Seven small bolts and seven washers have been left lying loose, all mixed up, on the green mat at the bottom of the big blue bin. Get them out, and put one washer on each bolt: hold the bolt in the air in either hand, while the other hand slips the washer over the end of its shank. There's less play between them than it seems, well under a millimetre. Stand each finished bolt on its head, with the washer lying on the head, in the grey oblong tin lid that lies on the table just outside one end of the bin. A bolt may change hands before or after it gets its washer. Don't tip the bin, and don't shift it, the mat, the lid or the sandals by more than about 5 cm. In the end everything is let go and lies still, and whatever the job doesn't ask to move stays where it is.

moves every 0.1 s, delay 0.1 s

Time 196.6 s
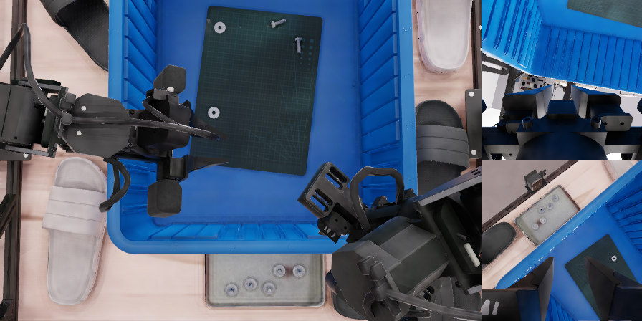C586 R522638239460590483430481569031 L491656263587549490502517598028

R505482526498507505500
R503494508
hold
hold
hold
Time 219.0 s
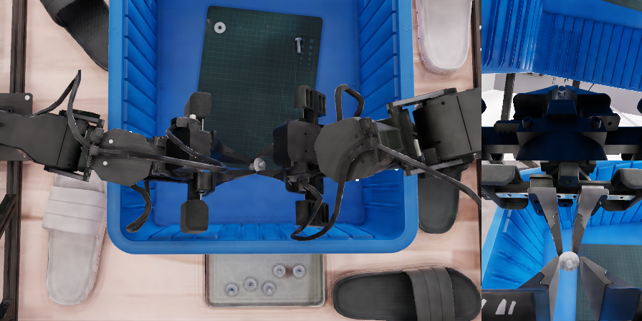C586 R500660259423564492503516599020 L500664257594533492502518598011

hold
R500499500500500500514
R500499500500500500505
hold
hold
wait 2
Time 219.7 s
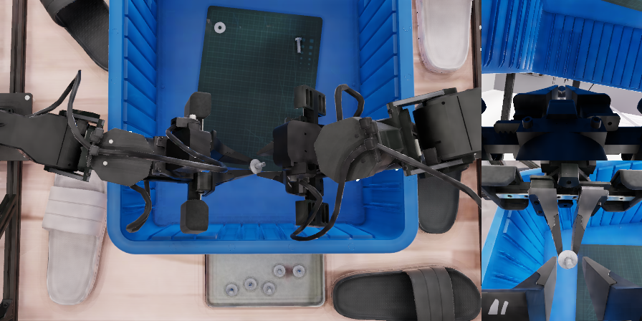C586 R500660259423564492503516599025 L500664257594533492502518598011

hold
R500500500499499500495
R500502500497497499495
R500501500498497500477
R500501499499499500479
R501501500500500500490
hold
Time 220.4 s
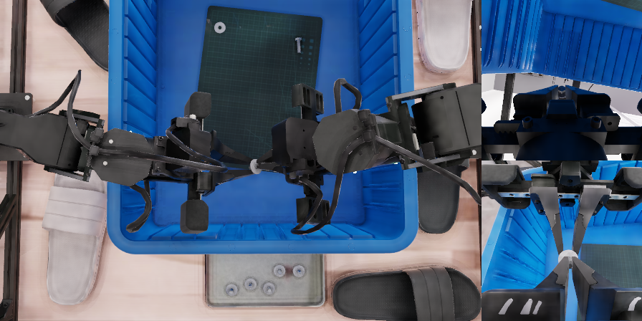C586 R500661259424564489501518598003 L500664257594533492502518598010

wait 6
L500500501500499500519
L500499500500500500519
L500500500500500500515
hold
hold
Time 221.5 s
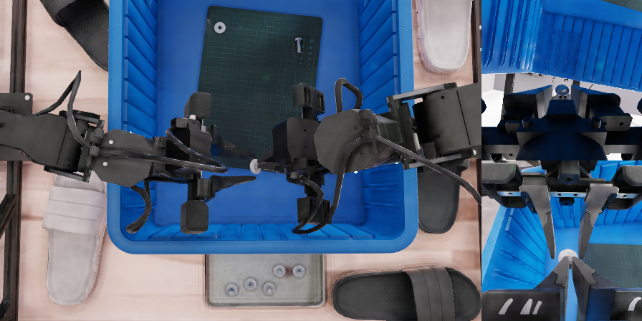C586 R500661259424564489501518598003 L500664257594533492502517598027

hold
hold
L491495501
L482488501
L475480514
L473474528
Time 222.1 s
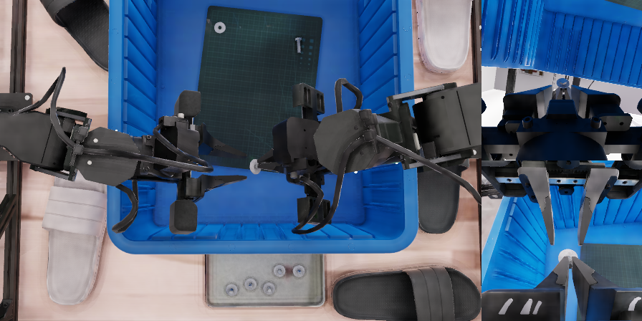C586 R500661259424564489501518598003 L494659258594533492502517598027

L472471535
L472472533
L483484520522507499500
L495494507545514496500
L500500499557518495500
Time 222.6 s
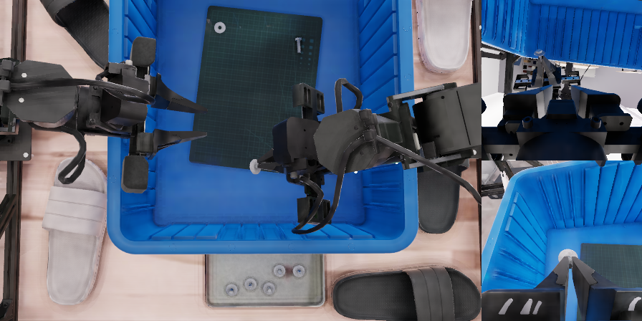C586 R500661259424564489501518598003 L484649271594533492512490599027

L500500500557518495500
L500500500533510498500
L500501501511503499500
hold
hold
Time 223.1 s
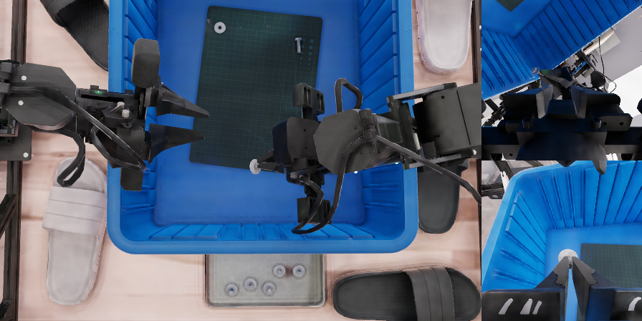C586 R500661259424564489501518598003 L485649270594533493525444579027

hold
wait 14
R503485485499498500497
R507469470498495501497
R510463460497493501497
R511467459497494501497
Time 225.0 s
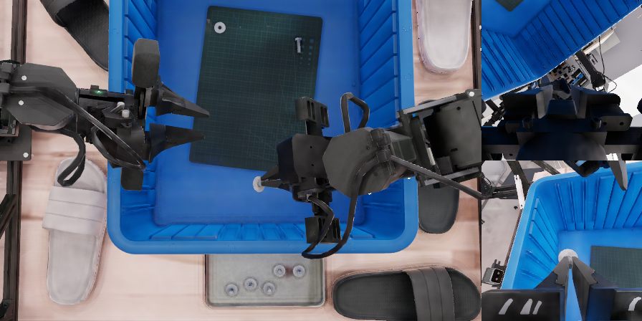C586 R502653251424563484496520598003 L485649271594533493525444579027

R511470458497494501497
R511471457497494501497
R511470457496494500497
R511470457497494500497
R511471456497494500497
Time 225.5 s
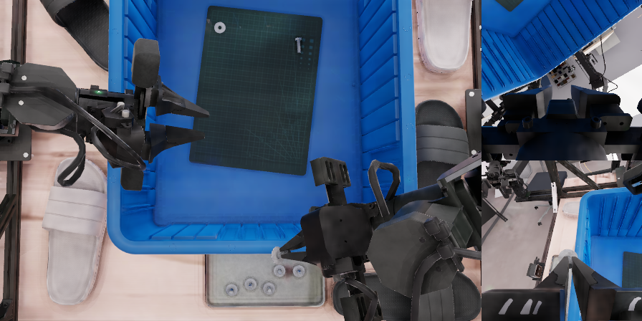C586 R507636227426561471484525595003 L485649271594533493525444579027

R511471457497494501497
R512472456496493500497
R511472456496493500497
R511472456496494500497
R511472456497494500497
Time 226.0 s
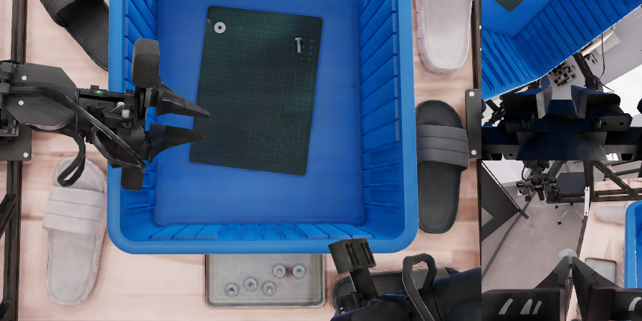C586 R512621204429558459473531591003 L485649271594533493525444579027

R507483473498496499497
R503495491
R499502500
hold
hold
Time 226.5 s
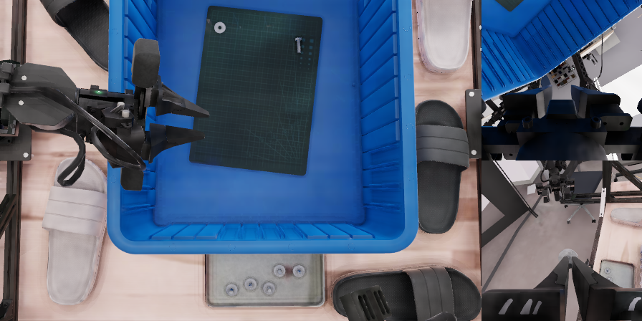C586 R514617197431558456470532590003 L485649271594533493525444579027

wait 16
R496512497502501498497
R487545491506502490497
R479587486511504481497
R479624487516505473497
R486643494519507470497
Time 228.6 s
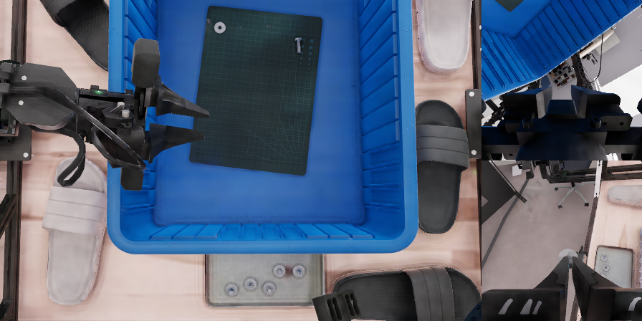C586 R509641194441573466479527594003 L485649271594533493525444579027

R497644505519508469497
R508631514518509471497
R513603518515508477497
R512563514510505486497
R506525507504502495497
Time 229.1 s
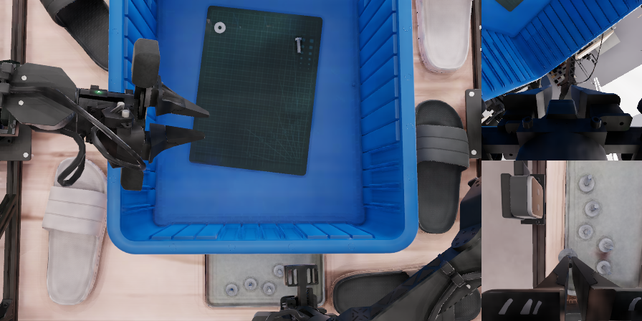C586 R512702200479598498500502600003 L485649271594533493525444579027

R501503501
hold
hold
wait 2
R500501504
R500502509
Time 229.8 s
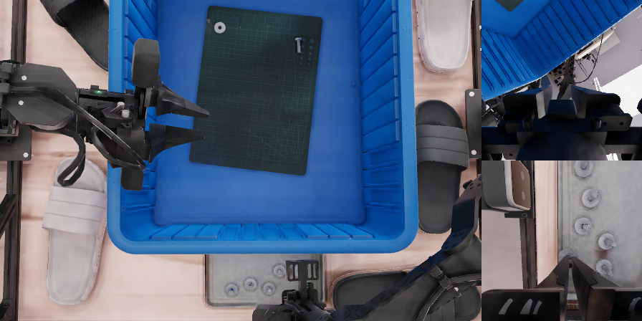C586 R514706201481598500500500600003 L485649271594533493525444579027

R500504510
R500505508
R500507506
R500508504
R500509502
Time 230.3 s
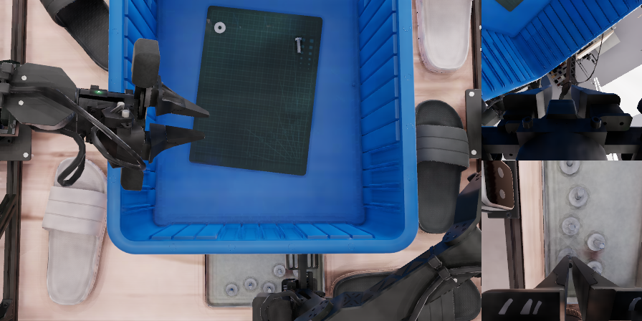C586 R513708205481598500501500600003 L485649271594533493525444579027

R500509502
R500508501
R500507501
R500505500500500499514
R501502500500499499510
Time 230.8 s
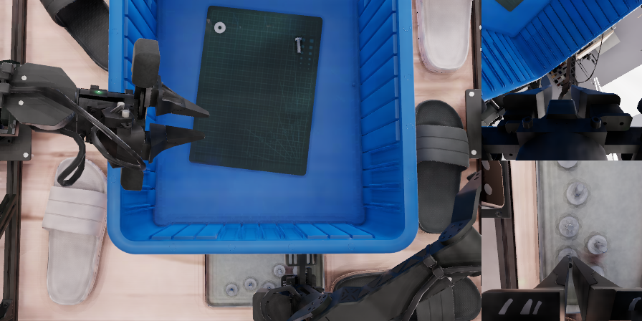C586 R513712206481598500501500600004 L485649271594533493525444579027

R500500500500499500508
hold
hold
hold
R502491500
R505481500
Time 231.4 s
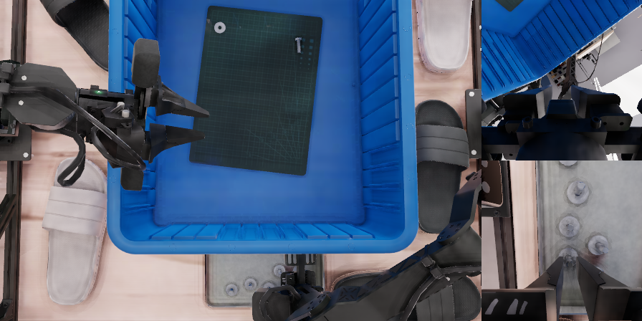C586 R514711206481598500500500600012 L485649271594533493525444579027

R502482494
R498490489
R497494486
R497495489
R498474494500501500519
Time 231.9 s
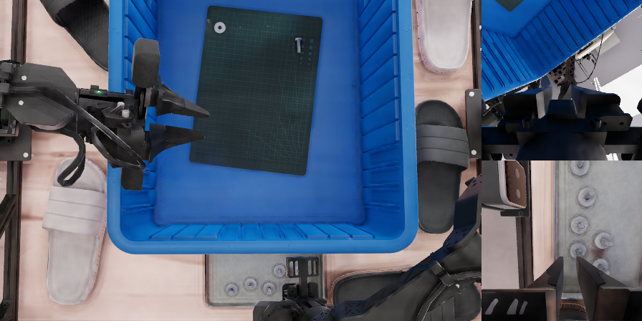C586 R514705201481598499500500600012 L485649271594533493525444579027

R500454499500500500519
R500442502497500503512
R500442504495500506500
R500444506493500509500
R501443509493499510500
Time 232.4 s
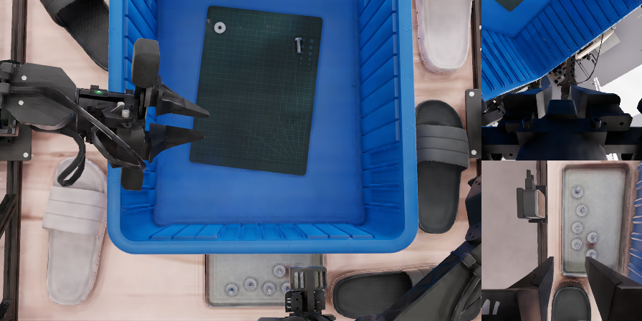C586 R513683201476597495500505600031 L485649271594533493525444579027

R502446514494497509500
R502446518494496510500
R503449524495496510500
R505452528497496509500
R506455533499497508500
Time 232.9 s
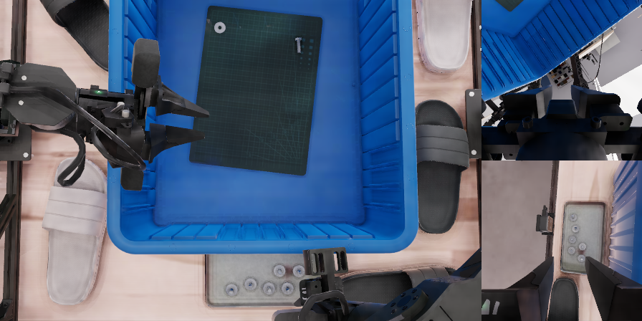C586 R513653211460590483493515599031 L485649271594533493525444579027

R506456535500497508500
R506459538500497509500
R506461540500496509500
R506463543501497509500
R507464544502497509500
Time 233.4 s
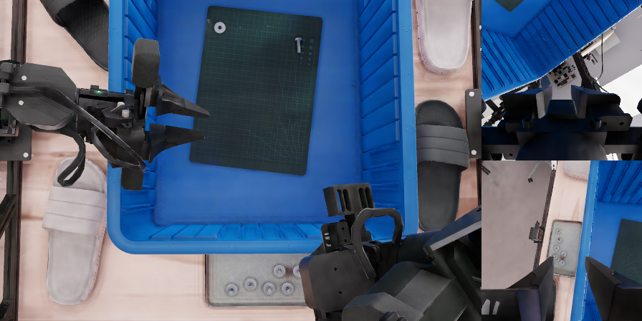C586 R515634228449584480485515598031 L485649271594533493525444579027

R508467545502497510500
R507467546502497511500
R504481528502498507500
R501494509
hold
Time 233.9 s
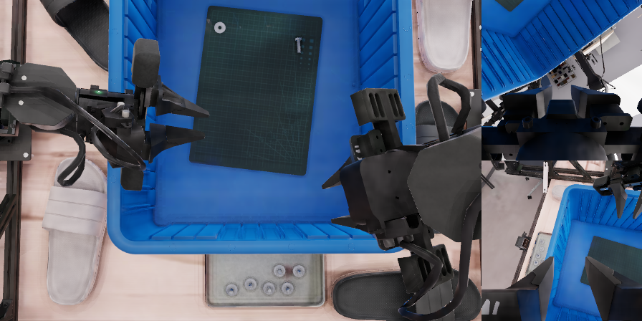C586 R517620246439576479479510597031 L485649271594533493525444579027

hold
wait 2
L502500501501500501500
L507503504504500503500
L515507510509500506500
L522511515513500509500
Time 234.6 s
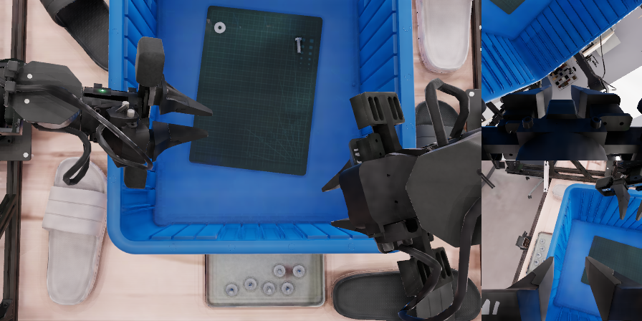C586 R517620246439576479479510597031 L487650272593536495527440576027

L528515520517501512500
L532520525519503515500
L534526530520504517500
L534532535521506519500
L533537538520508521500
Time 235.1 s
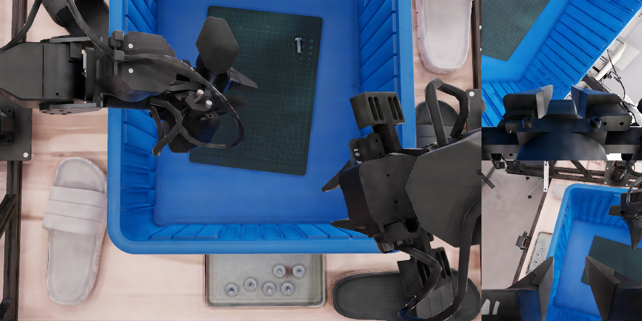C586 R517620246439576479479510597031 L503662286580560506549430552027

L530542542519509522500
L525546544517511522500
L520549544514512522500
L514550542512513521500
L508549540509513520500
